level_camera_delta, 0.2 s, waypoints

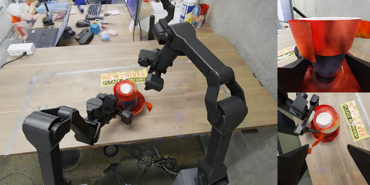R 42 507 493, -40 91 9, 19 -1 98, 86. L -62 644 494, 58 21 79, 80 1 -59, 73. Camera 723, 0 76 64, 100 0 0

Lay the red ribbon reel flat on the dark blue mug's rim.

R499501500500500500501 L500502500500500500513
